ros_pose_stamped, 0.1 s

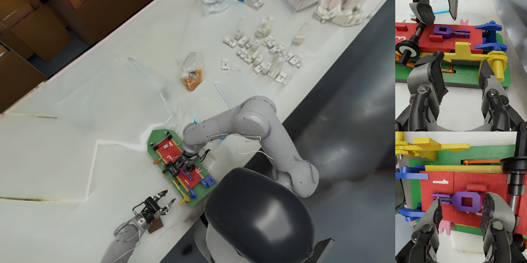R 346 -5 125, -16 53 -84, 96 -11 -25, 51. L 309 129 133, -6 -98 -20, -100 6 1, 41. Camera 209 44 1186, 20 -22 -95, -74 -68 0
right_pose: {position: {x: 0.3457, y: -0.0054, z: 0.1250}, orientation: {x: -0.735, y: -0.614, z: -0.114, w: 0.264}}
right_gripper: {position: 0.0510}
left_pose: {position: {x: 0.3090, y: 0.1290, z: 0.1333}, orientation: {x: 0.533, y: -0.561, z: 0.433, w: 0.462}}
left_gripper: {position: 0.0411}

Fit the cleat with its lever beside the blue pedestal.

left_pose: {position: {x: 0.3091, y: 0.1292, z: 0.1332}, orientation: {x: 0.533, y: -0.561, z: 0.433, w: 0.462}}
left_gripper: {position: 0.0415}
